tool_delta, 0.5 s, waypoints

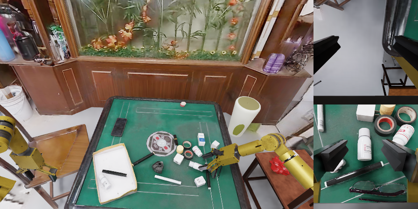R 273 905 537, -53 81 24, 41 0 91, 62. L -496 834 395, -3 100 -1, 100 3 -4, 91. Camera 975, 2 67 74, 100 -3 0

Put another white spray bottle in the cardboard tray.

R491497522500493499501 L500500500
